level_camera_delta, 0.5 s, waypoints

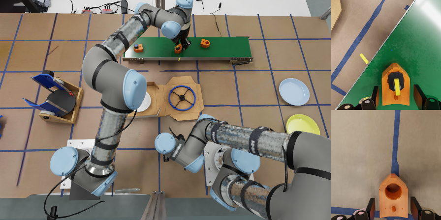R 6 959 95, 0 100 1, 12 1 -99, 52. L 97 881 690, 0 100 0, -62 0 78, 53. Camera 987, 1 95 31, 100 -1 0

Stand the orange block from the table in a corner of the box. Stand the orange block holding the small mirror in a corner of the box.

R500507499500500499499 L500507500500499500499
